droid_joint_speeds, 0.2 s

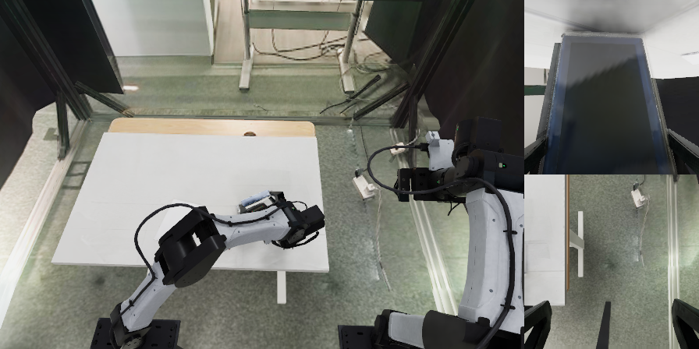R joints -12 77 97 -84 -6 -11, 274 -349 305, 45 1 -90, 1 -100 -1, 98. L joints -60 130 98 -61 -65 86, 345 21 102, 77 47 -43, -53 85 -2, 86. Camera -109 -2 903, 57 1 -82, 3 -100 1

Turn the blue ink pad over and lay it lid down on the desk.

[0.00, 0.00, 0.00, 0.00, 0.00, 0.00, 0.00, -0.05, -0.02, 0.01, -0.08, 0.20, -0.01, 0.15]
